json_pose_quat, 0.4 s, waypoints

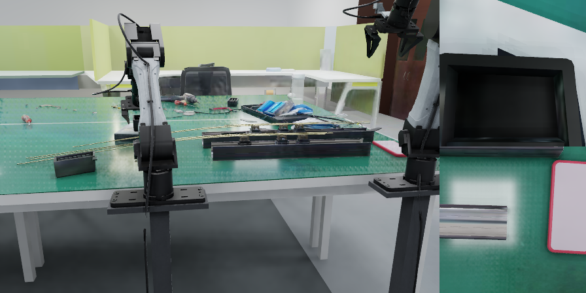R 270 -351 319, 48 -1 -88, 0 -100 1, 98. L 589 381 76, 57 7 -82, 12 -99 0, 88. Camera -760 284 344, 95 -14 -27, -14 -99 0
{"right": {"position": [0.270, -0.351, 0.319], "rotation": [0.006, 0.969, 0.000, 0.246], "gripper": 0.098}, "left": {"position": [0.589, 0.381, 0.076], "rotation": [0.018, -0.952, -0.058, -0.300], "gripper": 0.088}}

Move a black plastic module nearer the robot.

{"right": {"position": [0.270, -0.351, 0.320]}, "left": {"position": [0.523, 0.372, 0.132], "rotation": [0.018, -0.957, -0.049, -0.287]}}
